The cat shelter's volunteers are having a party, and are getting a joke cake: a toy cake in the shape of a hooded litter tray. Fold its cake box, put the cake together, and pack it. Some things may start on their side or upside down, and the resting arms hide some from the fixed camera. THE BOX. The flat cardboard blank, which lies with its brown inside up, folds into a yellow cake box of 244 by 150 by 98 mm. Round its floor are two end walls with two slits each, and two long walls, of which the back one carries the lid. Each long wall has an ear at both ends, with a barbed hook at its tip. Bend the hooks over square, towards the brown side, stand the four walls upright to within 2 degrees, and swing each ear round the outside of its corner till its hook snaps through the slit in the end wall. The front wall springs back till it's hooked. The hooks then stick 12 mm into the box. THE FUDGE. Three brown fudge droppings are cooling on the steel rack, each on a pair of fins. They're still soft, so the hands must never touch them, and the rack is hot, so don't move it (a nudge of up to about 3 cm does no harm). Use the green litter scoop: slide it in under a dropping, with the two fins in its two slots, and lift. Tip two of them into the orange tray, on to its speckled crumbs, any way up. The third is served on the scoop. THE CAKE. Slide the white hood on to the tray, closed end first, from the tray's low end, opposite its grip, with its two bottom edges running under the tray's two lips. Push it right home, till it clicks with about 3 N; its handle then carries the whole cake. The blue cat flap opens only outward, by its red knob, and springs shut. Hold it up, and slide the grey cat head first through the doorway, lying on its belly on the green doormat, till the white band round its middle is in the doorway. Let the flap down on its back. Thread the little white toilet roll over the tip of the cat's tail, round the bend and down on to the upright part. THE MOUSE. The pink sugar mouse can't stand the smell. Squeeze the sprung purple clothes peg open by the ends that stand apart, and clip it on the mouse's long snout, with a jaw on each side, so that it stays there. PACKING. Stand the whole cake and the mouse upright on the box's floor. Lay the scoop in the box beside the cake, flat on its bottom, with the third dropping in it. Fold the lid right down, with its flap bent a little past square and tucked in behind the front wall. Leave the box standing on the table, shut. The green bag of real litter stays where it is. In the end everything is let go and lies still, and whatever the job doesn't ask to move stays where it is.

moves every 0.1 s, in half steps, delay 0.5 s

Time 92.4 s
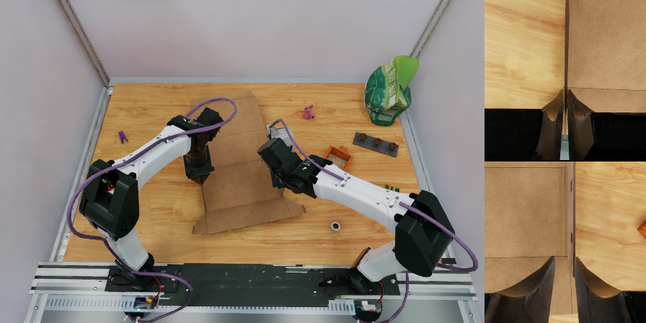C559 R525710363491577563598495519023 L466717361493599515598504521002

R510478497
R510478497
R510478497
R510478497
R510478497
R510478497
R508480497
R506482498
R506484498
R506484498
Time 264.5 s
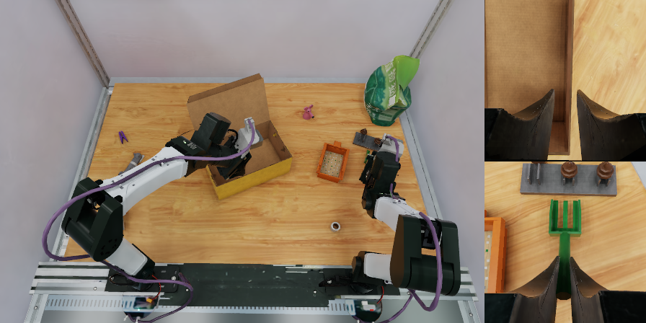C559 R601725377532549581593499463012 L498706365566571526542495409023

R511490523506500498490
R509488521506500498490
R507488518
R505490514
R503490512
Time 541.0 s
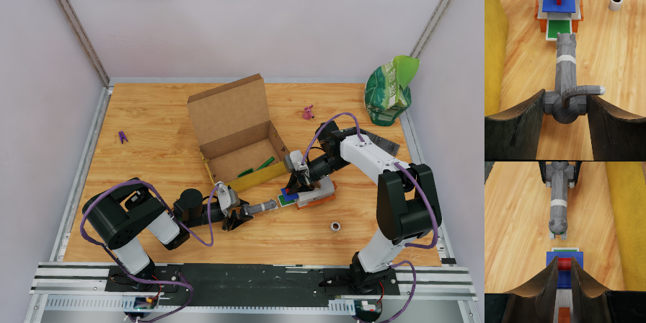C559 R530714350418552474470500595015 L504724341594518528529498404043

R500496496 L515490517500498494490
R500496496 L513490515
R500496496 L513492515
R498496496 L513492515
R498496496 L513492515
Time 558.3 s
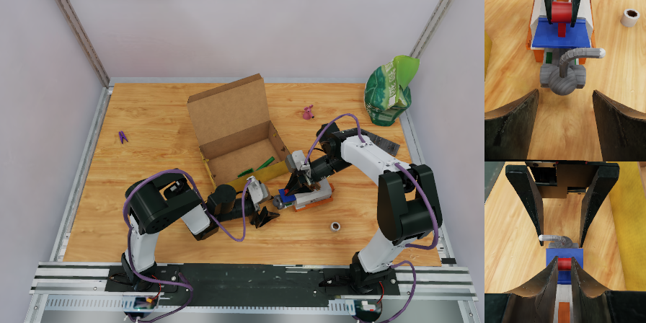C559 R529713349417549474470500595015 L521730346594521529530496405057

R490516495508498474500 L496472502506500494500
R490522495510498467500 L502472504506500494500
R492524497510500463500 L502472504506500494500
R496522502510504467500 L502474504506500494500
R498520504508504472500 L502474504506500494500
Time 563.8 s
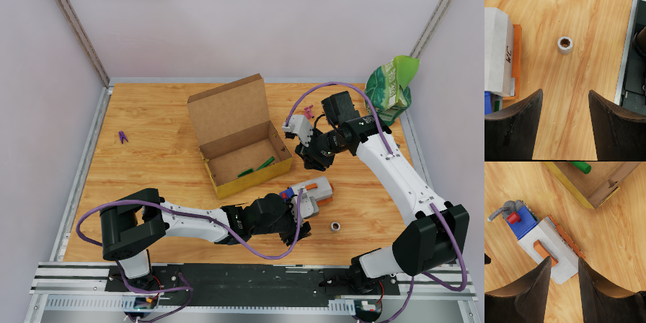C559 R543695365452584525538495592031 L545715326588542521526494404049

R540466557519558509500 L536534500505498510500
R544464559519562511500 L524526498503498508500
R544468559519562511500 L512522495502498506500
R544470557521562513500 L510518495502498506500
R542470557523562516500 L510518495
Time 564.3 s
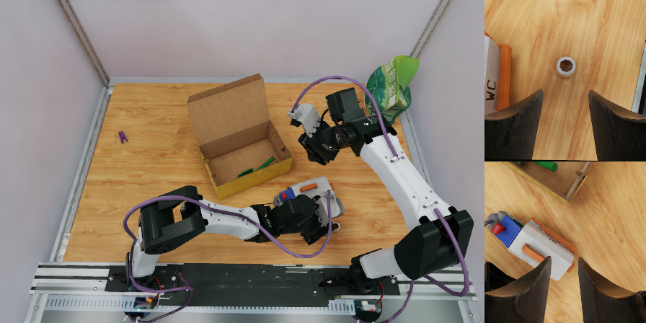C559 R547691370459583539559491580031 L558723329585547523528497404049

R545470555523562518500 L510518495
R545474553523560518500 L510518495
R543482551519554517500 L510516495
R539490545517546513500 L510516495
R536492538515540513500 L508516495
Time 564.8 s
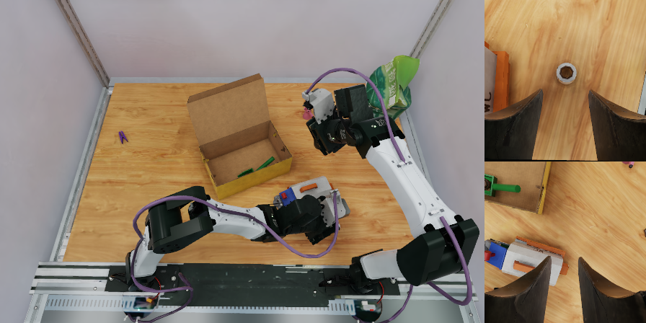C559 R552684377471575559583489554031 L561725330584549524528498404049

R534494534515536511500 L506516494
R532492532515532511500 L506514496
R534492532515532509500 L506514496
R530494528512526507500 L504510496
R528496526512524507500 L504508498
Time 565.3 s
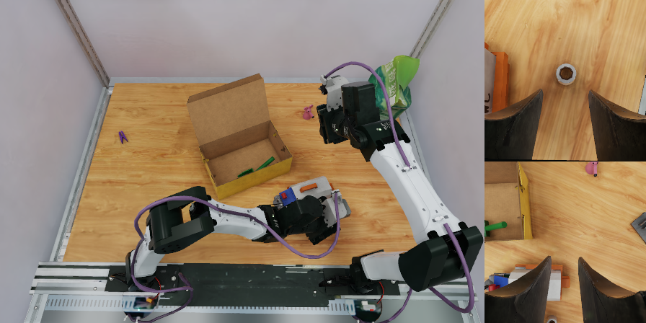C559 R556680382480567572595494532031 L561725330584549524528499404049

R528496526512524507500 L504506498
R527498524510520505500 L504506496
R527502520508516501500 L504508498
R525504518506514498500 L504506498
R523506516506512498500 L504506496
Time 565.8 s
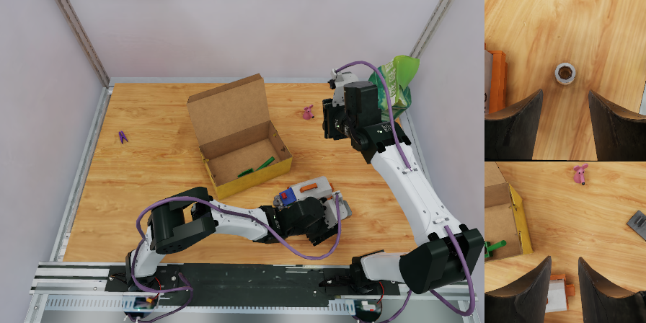C559 R558678385486562577598499519031 L561726329583550525529499404049

R521506515506510498500 L504506496
R521506515506510498500 L504506498
R521506515504508498500 L504506496
R521506513504508498500 L504506496
R521506513504508498500 L504506496
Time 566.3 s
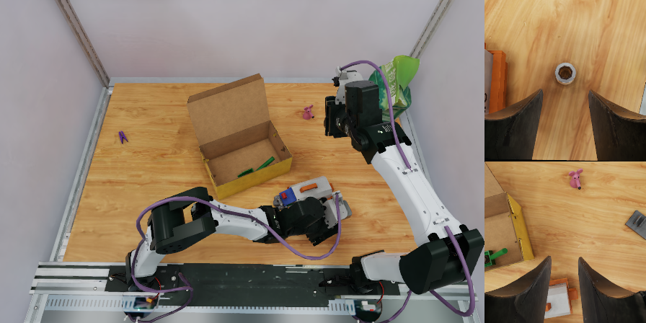C559 R558677386489560579599501513031 L561726330583550525529499404049

R519506513504508498500 L504506496
R517506513504508498500 L506506498
R517506513504508498500 L504506498
R519506513504508498500 L502506498
R519506513504508496500 L500506500
R519506513504508496500 L500504500
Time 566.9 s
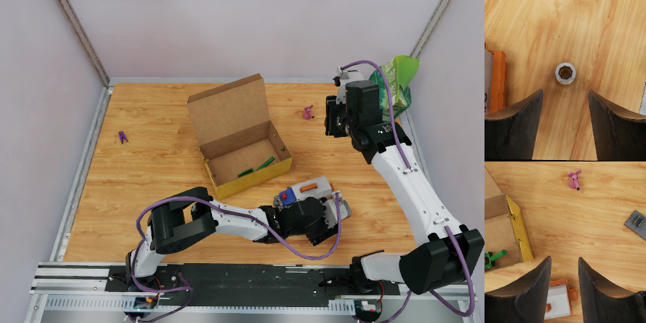C559 R559677387489560579599501512031 L561726330583550525529499404049

R517506513504508496500 L500504500
R517506513504508498500 L500504500
R517506513504508498500 L500504500
R517506513504508498500 L500504500
R517506513504506498500 L500504500
R517506513504506496500
R517506511504506496500
R515508511504506496500
R513508509502506496500
R513506509502506498500
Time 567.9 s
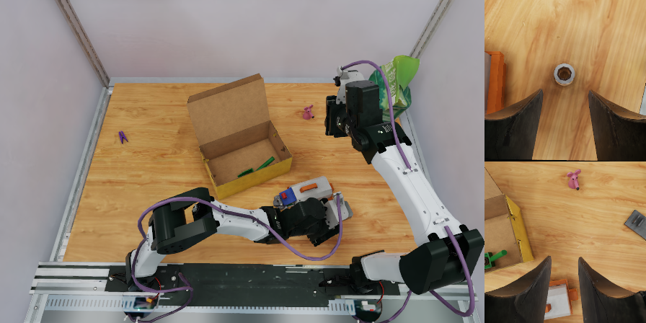C559 R559677387490560580599501512031 L562727329583550525529500404049

R513504509502504498500
R513504509
R511504509
R511506509
R511506509
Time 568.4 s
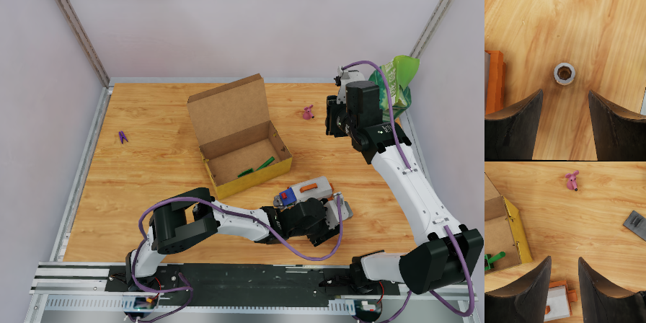C559 R559677387491559580599501511031 L562727329583551525529500404049

R511504509
R511504509
R511504509
R511504509
R511504509
R509504509
R506506506
R504508504
R502506502
R502504502
R502504502
R502504502
R502504500 L506504502
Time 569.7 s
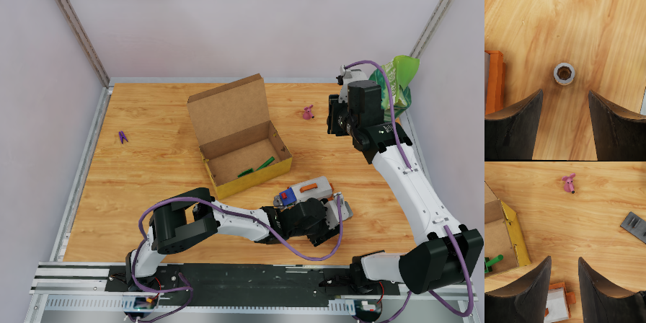C559 R561677388492558581600501509031 L562727329583550525529500404049

R502504500 L510510505
R502504500 L520518507
R502504500 L523524510500500498500
R502504500 L521522509
R502504500 L521516509
R502504500 L521506509502498494500
R502504500 L525498512503498492500
L519496511503498492500
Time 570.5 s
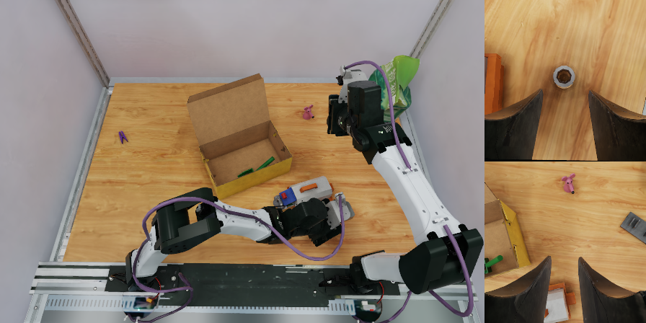C559 R561677388492558581600501509031 L564729330582551525529500404049

L517500509500500494500
L517502509500500494500
L517500509500500494500
L513500509500500494500
L512500507
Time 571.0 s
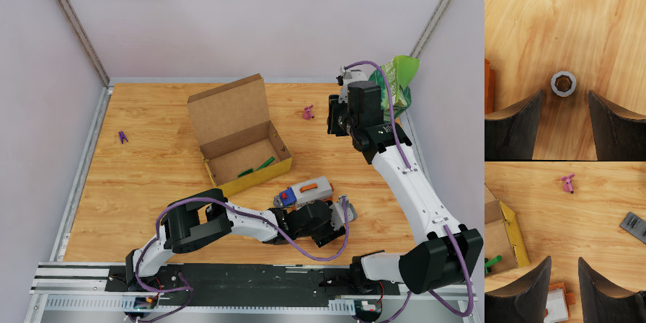C559 R561677388492558581600501509031 L567733331582552525529500404049

L508500507
L508500507
L504500506
L504500506
L504500506
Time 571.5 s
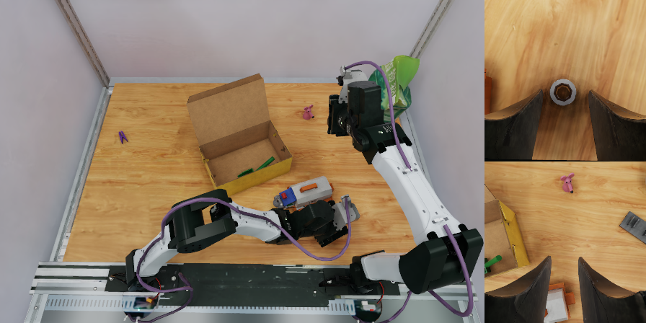C559 R561677388492558581600501509031 L568734331582551525529500404049

L504500506
L504500506
L504500506
L502500506
L502500504
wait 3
L500500504500500498460
L500500502500500498460
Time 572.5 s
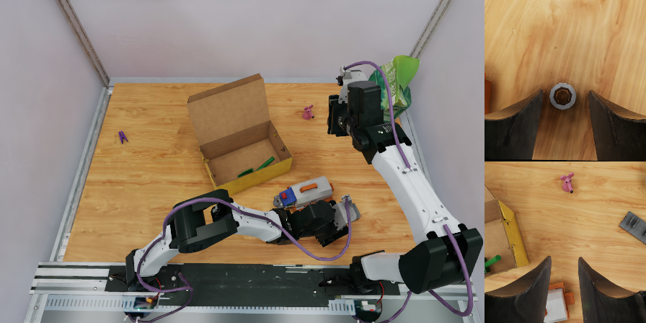C559 R561677388492558581600500509031 L569734331583550525529500404049

L500500502500500500462
L498502500500500500474
L498502500500500500474
L498502500500500500474
hold
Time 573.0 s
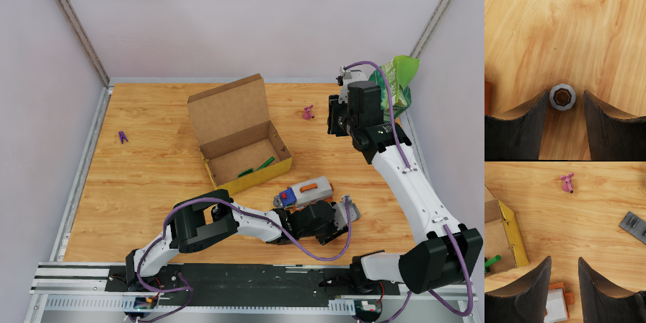C559 R561677388492558581600500509031 L570734331583549525529500404026

hold
L498498500
L498494500
L498486500
L498478500
L498476500
L498472500
L498472500
L498472500
L498472500
L498472500
L498474500
L498474500
L502474500
L504476500
L506474500
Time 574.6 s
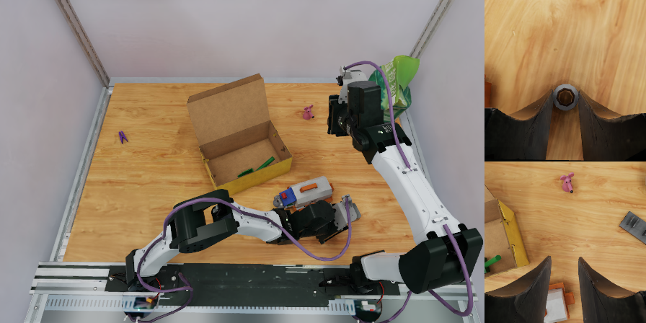C559 R561677388492558581600500509031 L570734331583550525529500404026

L506474502502500494490
L506474502
L506474502500500494490
L506474500500500494490
L506462500500500494490
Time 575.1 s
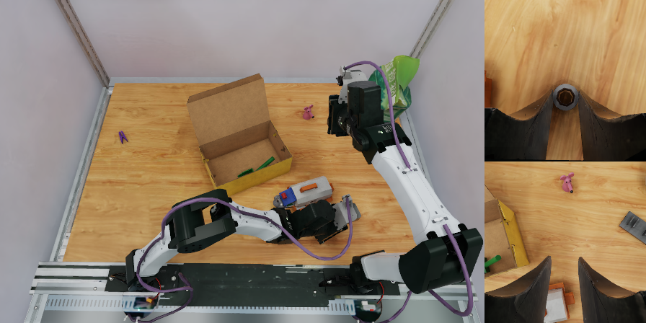C559 R561677388492558581600500509031 L569734331582552525529500404026

L506450500500500494490
L506438502502500494490
L508428503503500492490
L496434502507500492490
L480448501512502495490
L450458501524504500490
L422470501536506504490
L411474506548506505490
L419466509554508501490
